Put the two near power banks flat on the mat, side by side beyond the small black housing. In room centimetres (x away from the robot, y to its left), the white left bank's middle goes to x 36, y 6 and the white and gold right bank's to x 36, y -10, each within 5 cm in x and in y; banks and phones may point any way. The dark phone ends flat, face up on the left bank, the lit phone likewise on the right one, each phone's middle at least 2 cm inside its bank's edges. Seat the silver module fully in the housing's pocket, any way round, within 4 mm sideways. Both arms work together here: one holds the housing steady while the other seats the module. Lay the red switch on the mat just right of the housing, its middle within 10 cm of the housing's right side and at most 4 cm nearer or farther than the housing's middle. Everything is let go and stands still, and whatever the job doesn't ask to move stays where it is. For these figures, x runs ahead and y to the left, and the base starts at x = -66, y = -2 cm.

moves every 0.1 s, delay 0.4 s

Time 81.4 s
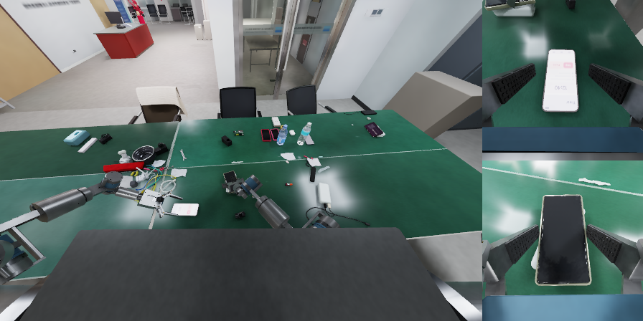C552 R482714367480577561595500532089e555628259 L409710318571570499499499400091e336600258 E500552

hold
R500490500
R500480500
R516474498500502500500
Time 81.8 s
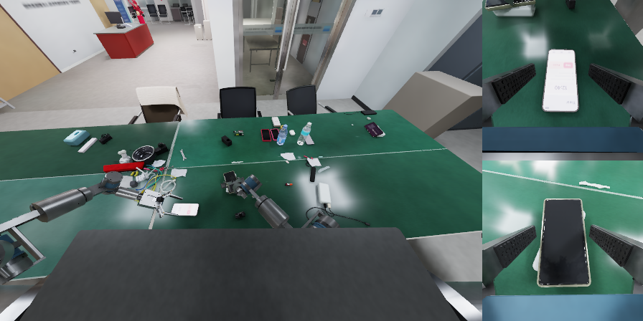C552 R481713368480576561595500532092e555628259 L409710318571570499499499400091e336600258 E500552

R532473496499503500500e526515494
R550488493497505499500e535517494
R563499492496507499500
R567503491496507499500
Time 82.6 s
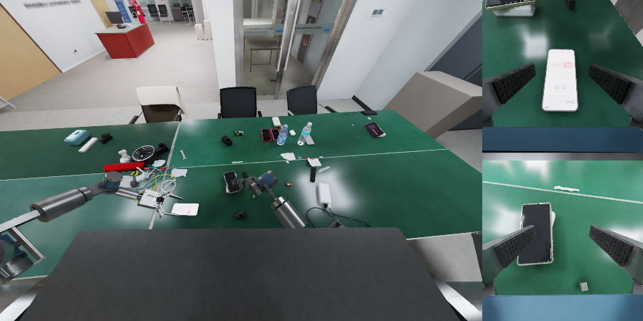C552 R507702365486579559597500523092e571636252 L409710318571570499499499400091e336600258 E500552

R567503491496507499500e535505490
R567502491496507499500
R567502492496506499500
R566503491496507500500
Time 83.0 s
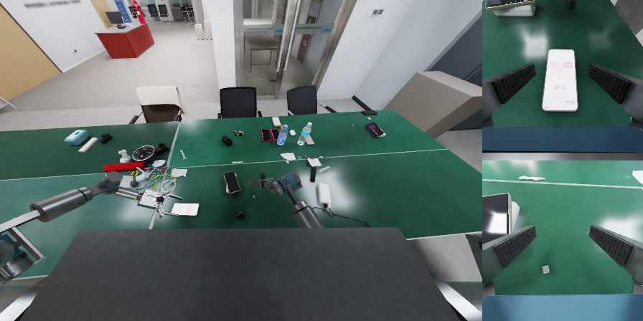C552 R535703361493582556599500513092e585640247 L409710318571570499499499400091e336600258 E500552

R567502492496507500500
R565502491496506500500
R567502491497507500500
R564502491497507500500
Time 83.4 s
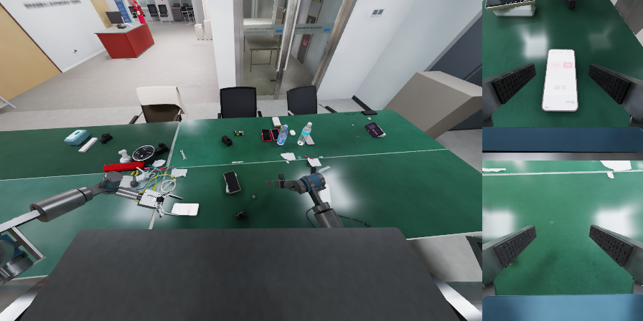C552 R563704358498585552600500503092e599641243 L409710318571570499499499400091e336600258 E500552

R565502491496507500500
R565501492496507500500
R566501492496507500500
R566502491496507500500
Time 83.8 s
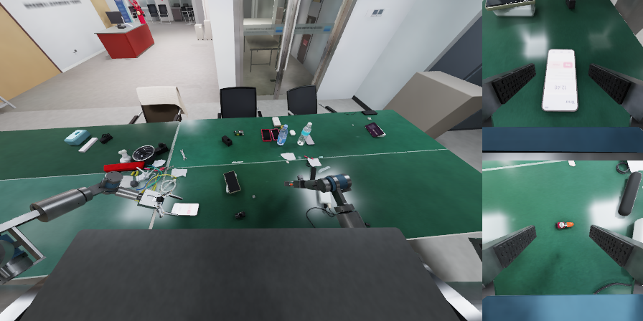C552 R591704354503588547600501493092e612639239 L409710318571570499499499400091e336600258 E500552

R566502491497507500500e521492496
R560501491497506500500e518492498
R554501492497506501500
R539501495498504501500
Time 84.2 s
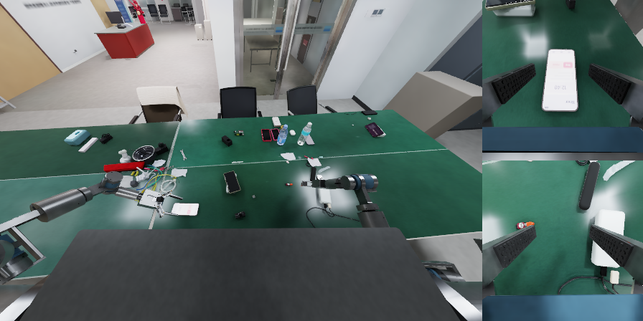C552 R619704351507591542599500483092e624636237 L409710318571570499499499400091e336600258 E500552

R526501496498503500500
R512501498
R503501500
R500500500
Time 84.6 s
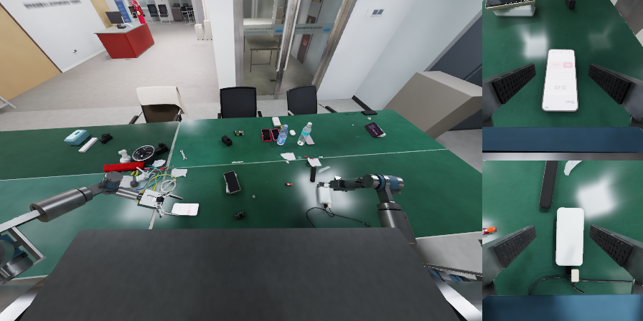C552 R641705348510592537597500475092e631633237 L409710318571570499499499400091e336600258 E500552

hold
hold
R497510497
R494519495
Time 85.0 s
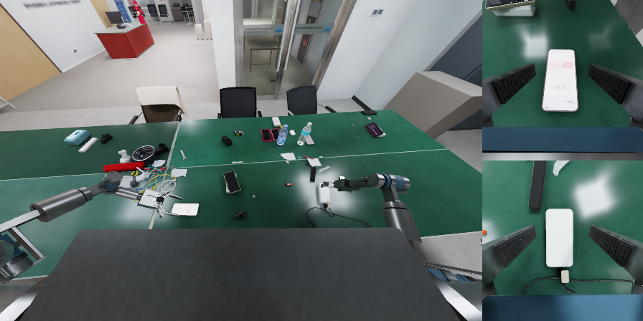C552 R644705347510593536597500474092e632632237 L409710318571570499499499400091e336600258 E500552

R493526495
R494529496
R496524498
R499519499
R500510500500500501460
R500503500500501501460
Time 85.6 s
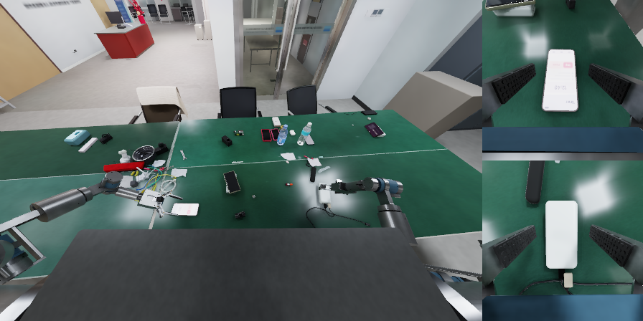C552 R642715346510593536596500474092e630633236 L409710318571570499499499400091e336600258 E500552

R500500500500501500460
R500500500500500500460
R500501500500500500460
R500501499500500500460
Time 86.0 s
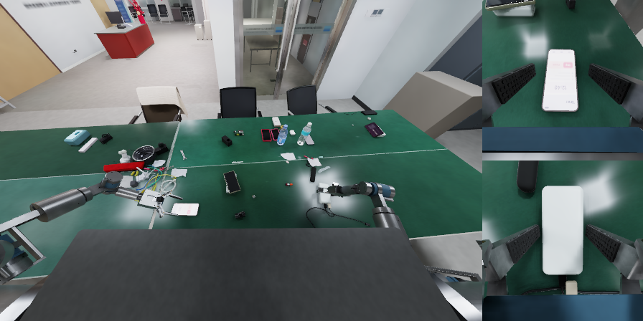C552 R641720345510593536596500474068e628634235 L409710318571570499499499400091e336600258 E500552

hold
hold
hold
hold
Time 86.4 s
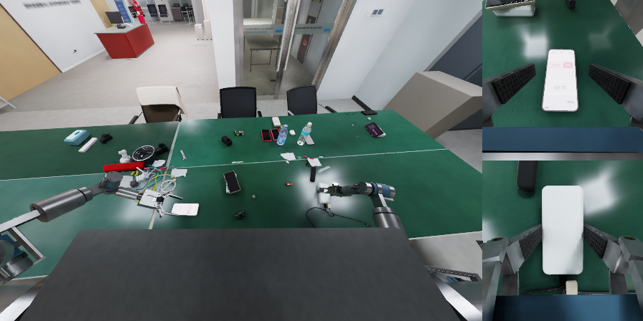C552 R641720345510593536596500474068e629634235 L409710318571570499499499400091e337601258 E500552

R499489500 L504508501
R499479500 L508515501500501501500
R484472505501497500490 L511521501
R468469508500495500490 L511525502
R452481513500493500490 L507520501
R444496514500492500490 L503513500
R441500514500491500490 L501507500500500500460
R441500514500491500490 L499502500500500500460
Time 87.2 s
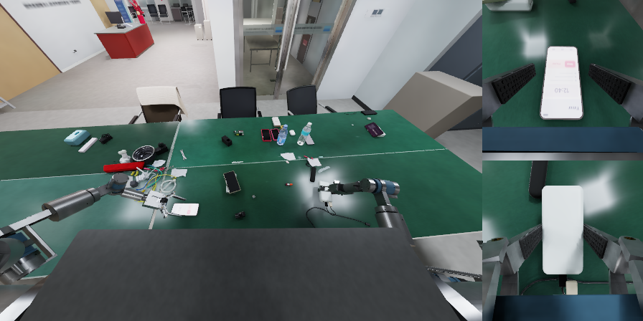C552 R635710346508593536597500477068e627634237 L413718319571570498498499400091e340605260 E500552

R441500515500491500490 L500500500500501500460
R439500515501491500490 L500500500500500500460
R440500514501492500490 L500500500500500500460
R440500514500491500490 L500500500500500500460
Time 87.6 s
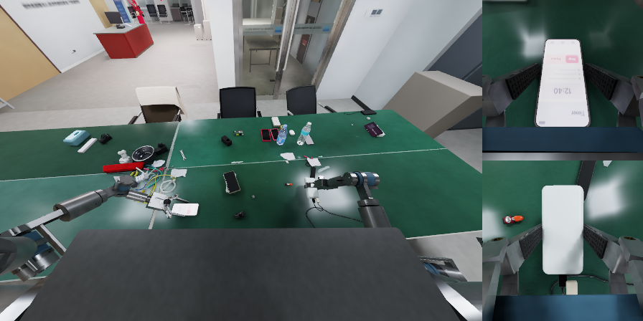C552 R610709352504593536599500490068e619637243 L413722320571571499499500400078e343608261 E500552

R439498516500491500490
R440499515500491500490
R439499516500491500490
R440499515500491500490
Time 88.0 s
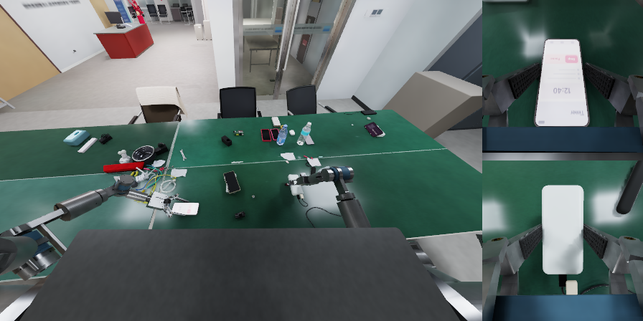C552 R584709358499593537600500503068e608638251 L413722320571571499498500400078e343608262 E500552

R438498516501491500490
R439498516501491501490
R441500514500491500490
R440499514500491500490
